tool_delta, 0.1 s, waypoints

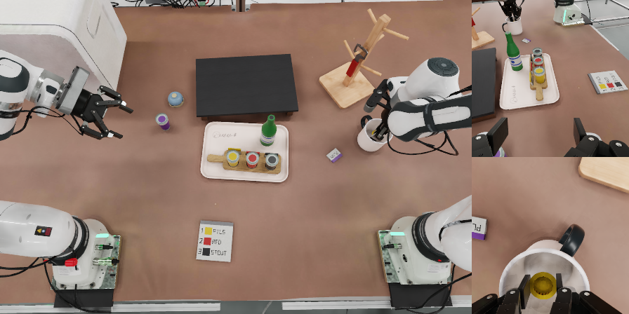R 472 965 446, -1 100 -1, 61 1 79, 34. L -325 777 395, 77 62 -19, -24 0 -97, 78. Camera 1037, -1 94 35, 100 2 0

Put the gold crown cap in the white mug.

R504506501499500500466 L500500500500500500499
